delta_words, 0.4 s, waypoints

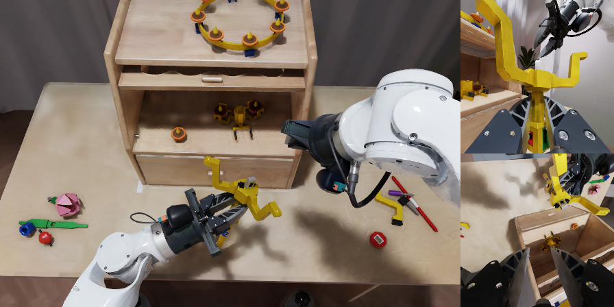R 121 535 345, -25 87 43, -94 -32 11, 38. L 24 653 286, 90 -17 40, 39 -12 -92, 18. Camera 861, 0 85 52, 100 0 0

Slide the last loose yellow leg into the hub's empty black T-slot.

R right 46 down 3 away 17 tipnear 4 ccw 2 tipleft 3 open 1 L right 4 up 7 away 4 tipaway 5 ccw 3 tipright 5 close 18
